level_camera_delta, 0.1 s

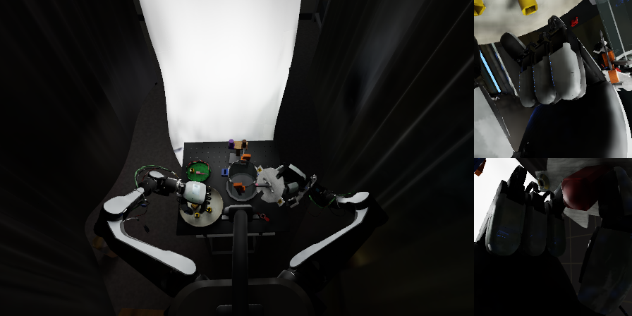R 154 945 485, -75 -54 -39, 45 1 -89, 26, tips 40 97 69, 43 48 76, 23 76 1, 39 72 -12, 53 71 -25. L -163 1106 433, 9 71 -70, 100 -3 10, 25, tips 33 -99 76, 36 -52 82, 15 -76 10, 30 -76 -4, 44 -76 -15. Camera 1157, 1 84 54, 100 -1 0

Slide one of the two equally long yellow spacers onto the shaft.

R500500500500500500474t500500500i500500500 L502495502504493499511t500499500i500500500m500500500r500500500
